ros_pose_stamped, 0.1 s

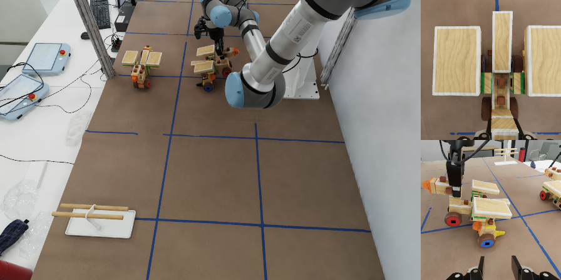R 437 -217 130, 15 76 -63, 98 -21 -2, 45. L 373 -4 153, -23 -1 -97, -4 -100 2, 32. Camera 385 1124 1007, 2 -57 -82, -100 -4 0
right_pose: {position: {x: 0.4375, y: -0.2165, z: 0.1300}, orientation: {x: -0.706, y: -0.564, z: -0.327, w: 0.278}}
right_gripper: {position: 0.0448}
left_pose: {position: {x: 0.3729, y: -0.0045, z: 0.1531}, orientation: {x: 0.993, y: -0.019, z: -0.116, w: 0.008}}
left_gripper: {position: 0.0318}

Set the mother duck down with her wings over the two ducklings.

right_pose: {position: {x: 0.4375, y: -0.2167, z: 0.1298}, orientation: {x: -0.706, y: -0.564, z: -0.326, w: 0.279}}
right_gripper: {position: 0.0452}
left_pose: {position: {x: 0.3670, y: -0.0031, z: 0.1383}, orientation: {x: 0.995, y: -0.015, z: -0.093, w: 0.008}}
left_gripper: {position: 0.0000}
